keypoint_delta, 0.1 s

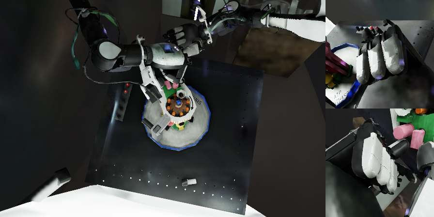R 13 1003 348, 8 98 -15, -94 2 -34, 14, tips 20 92 71, 20 53 75, 16 74 8, 35 72 0, 52 73 -14. L 30 1037 449, -39 -22 -89, -75 65 16, 89, tips 29 -127 71, 26 -12 75, 20 -72 11, 36 -69 -3, 50 -67 -14. Camera 1182, 0 97 25, 100 0 0

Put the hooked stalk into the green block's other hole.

R496479501522499508490503498t500501500i500499500r500500500 L500500500496504501504496499t500500500i500499500m500500500
